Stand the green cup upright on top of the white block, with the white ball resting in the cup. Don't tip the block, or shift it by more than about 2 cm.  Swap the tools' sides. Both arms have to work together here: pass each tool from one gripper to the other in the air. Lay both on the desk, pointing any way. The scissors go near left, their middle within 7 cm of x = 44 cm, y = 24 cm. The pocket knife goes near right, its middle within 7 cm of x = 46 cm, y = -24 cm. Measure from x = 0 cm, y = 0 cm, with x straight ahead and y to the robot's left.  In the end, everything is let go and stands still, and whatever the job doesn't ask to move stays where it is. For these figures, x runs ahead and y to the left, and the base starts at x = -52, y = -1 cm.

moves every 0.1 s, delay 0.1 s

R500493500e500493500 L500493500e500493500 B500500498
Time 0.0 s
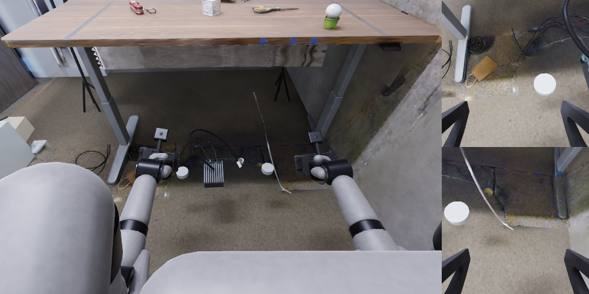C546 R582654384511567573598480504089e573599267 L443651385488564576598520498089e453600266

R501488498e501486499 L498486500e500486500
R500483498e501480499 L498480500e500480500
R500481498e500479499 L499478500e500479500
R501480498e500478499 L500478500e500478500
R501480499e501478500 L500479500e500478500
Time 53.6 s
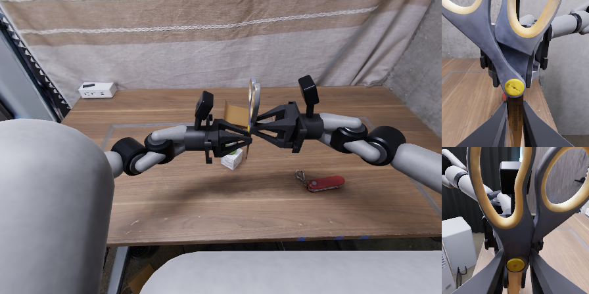C546 R516574344400500501501500600023e616561270 L518582343600500500500498400014e416557275

L501498500
L501498500
L501498500
L501498500
L501498500
L501498500
L501498500
L501498500
L501498500
L501498500
L501498500
L501498500
L501498500
R500499499500500500528 L501498500
R500499499500500500528 L501498500
R500499501501501500521 L501498500
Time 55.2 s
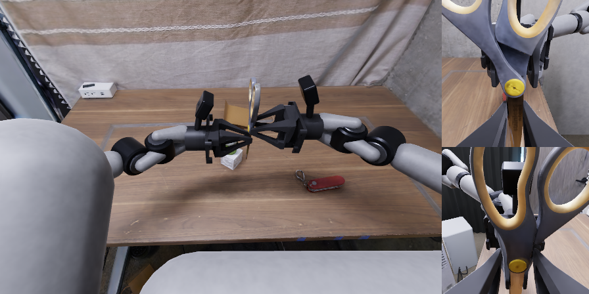C546 R516573344400500500500500600038e616561270 L518582343600500500500498400014e416557275

R502501503 L500498499
R502501503
R502501502
hold
R508500502
R516500501
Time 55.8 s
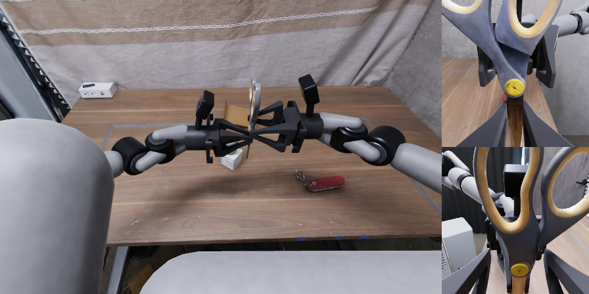C546 R516573343400499500500499600049e616560269 L518582343600500500500498400014e416557275

R530501501 L490500500
R541502500 L479500500
R546504501 L464509501500500510490
R545504499 L454518503500499519490
R534503499 L453525504501499527490
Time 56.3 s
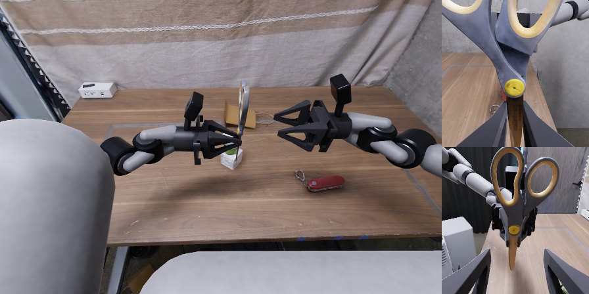C546 R532572344400498501501498600049e620552266 L510584342600507499500497400014e414551273

R525503499 L458525504502500530490
R512501499 L461524503501500530490
R506500501 L462524503501500530490
L461524503501500530490
R502499500 L462525501500501529490
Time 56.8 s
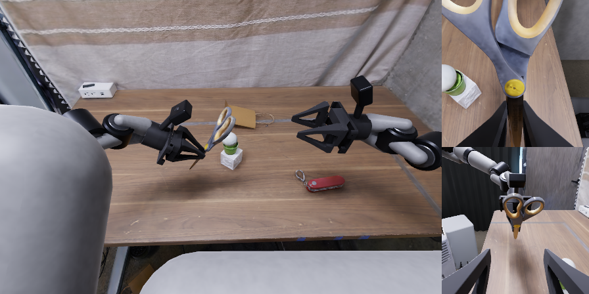C546 R540573344400499501501499600049e622547264 L489598344582557501501499400014e410535270

L461525501500501529490
L461525502500500530490
L462524502500500529490
L464523503501501529490
L467524502500501528490
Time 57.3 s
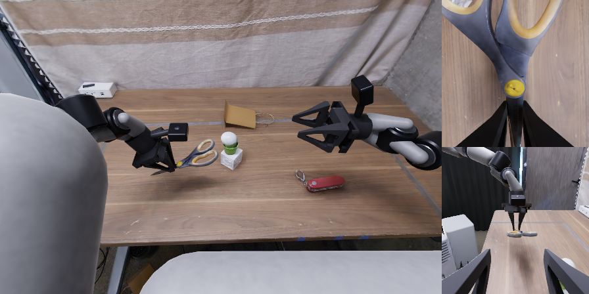C546 R540573344400499501501499600049e622546264 L467613345540592500502499400014e411532271

L467524502500501527490
L474530503500501522490
L480537503500500517490e506528511
L489538502500499508490e505529508
L498539496
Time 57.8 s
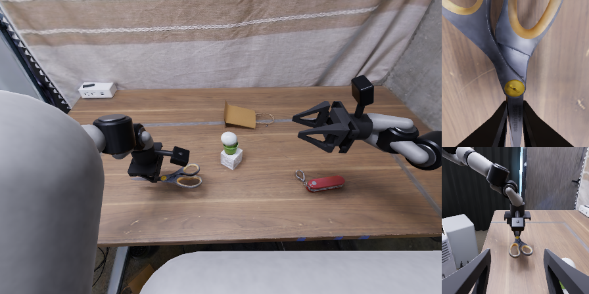C546 R540573344400499501501499600049e622546264 L453628346501600500500500400014e414539275

L499525500
L500514502
L500509502
L499508502
L499506501
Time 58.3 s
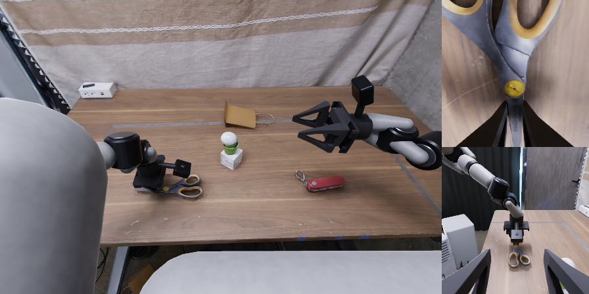C546 R540573344400499501501499600049e622546264 L453638345501600499500499400014e415546276

L499503501
L498502501
L498502501
L498502501
hold
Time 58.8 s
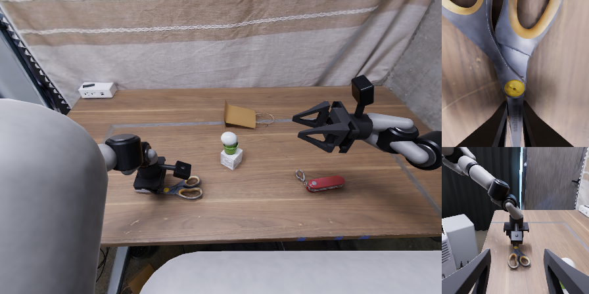C546 R540573344400499501501499600049e622546264 L453639345501600499501499400014e415547277

hold
hold
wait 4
L500499500500500501532
L500499500500500501532
L500499499499500500524
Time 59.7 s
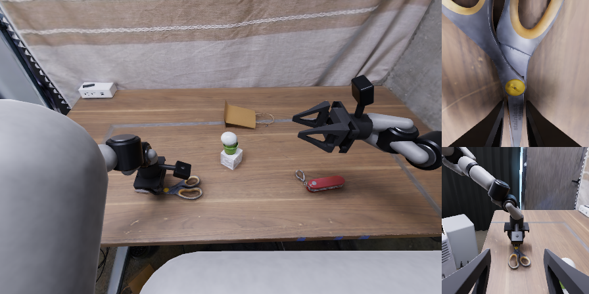C546 R540573344400499501501499600049e622546264 L453639345500600500500500400031e415547277

L499499498499500500505
hold
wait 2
L500489500
L500478500
L499460500
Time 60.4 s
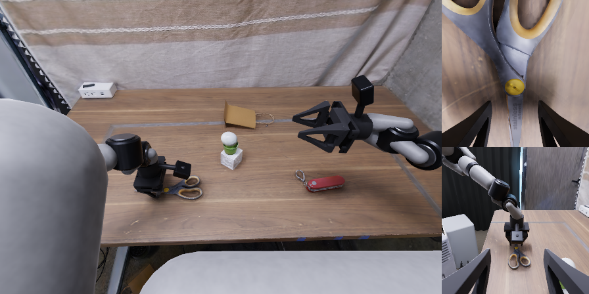C546 R540573344400499501501499600049e622546264 L453638345500600499500499400044e415546277

L500448501
L498454502
L497465503
L498482499
L500493499
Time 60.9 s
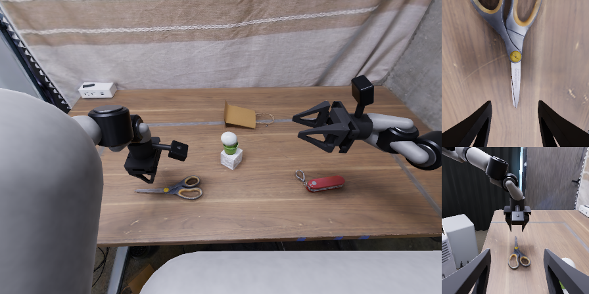C546 R540573344400499501501499600049e622546264 L453620345500600499500499400044e413535274

L500497500
L500497500
L500497500
L500497500
L500497500
L500498500
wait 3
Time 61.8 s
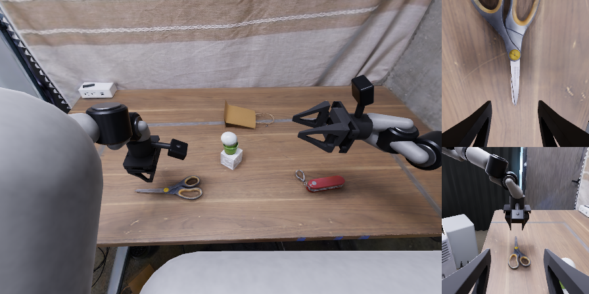C546 R540573344400499501501499600049e622546264 L453619345500600499500499400044e413534274

hold
hold
hold
hold
hold
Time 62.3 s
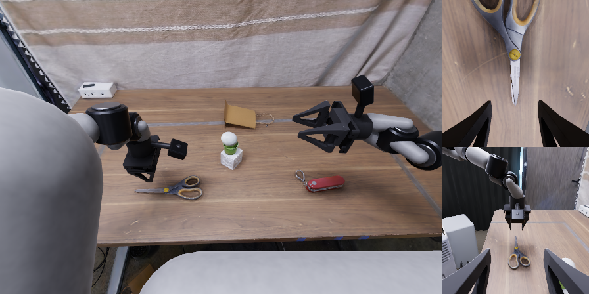C546 R540573344400499501501499600049e622546264 L453619345500600499500499400044e413534274

hold
hold
hold
hold
hold
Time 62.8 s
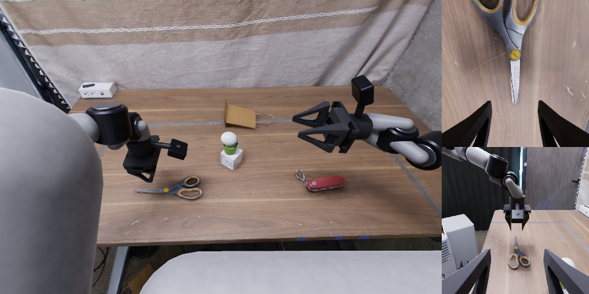C546 R540573344400499501501499600049e622546264 L453619345500600499500499400044e413534274

done
